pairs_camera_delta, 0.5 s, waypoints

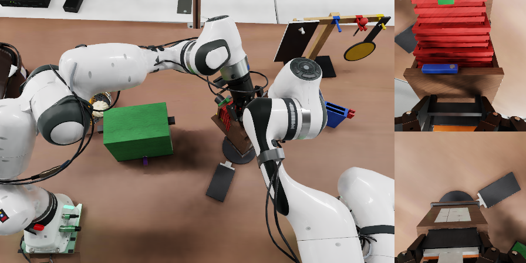R 211 -9 926, -6 36 93, -79 55 -26, 77. L 188 -38 938, 37 78 51, 80 -55 26, 73. Camera 1105, 1 -42 -91

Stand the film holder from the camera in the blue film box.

R: position x=+0 y=-17 z=-37 rotation rx=-0.2 ry=+0.2 rz=+0.0 grip=-40 | L: position x=-5 y=+14 z=+26 rotation rx=+0.3 ry=-1.6 rz=+1.4 grip=-40
